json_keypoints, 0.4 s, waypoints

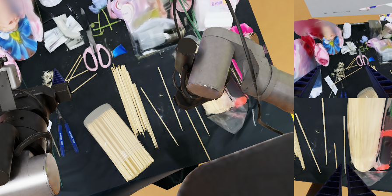R 293 -128 60, -1 2 -100, 7 -100 -2, 12. L 437 216 244, 80 -13 -58, -15 -99 3, 103. Camera 155 60 1009, 20 -7 -98, -35 -94 0
{"right": {"points": [293.3, -130.3, 180.3, 291.4, -112.5, 60.6, 293.7, -144.1, 60.1]}, "left": {"points": [340.7, 232.1, 313.8, 427.9, 154.9, 245.5, 445.8, 277.0, 242.0]}}

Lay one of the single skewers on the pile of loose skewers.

{"right": {"points": [291.4, -130.4, 129.4, 290.1, -115.1, 9.4, 292.2, -145.7, 9.4]}}
